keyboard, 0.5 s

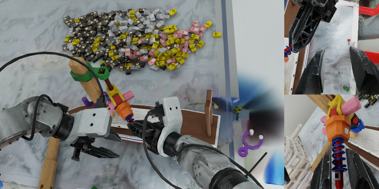R -140 563 315, -77 21 60, 55 69 47, 17. L -169 525 245, 63 78 -7, -13 1 -99, 29. Camera 717, -17 81 56, 98 21 0

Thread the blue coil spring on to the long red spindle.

R> d7 w4 q5 x17
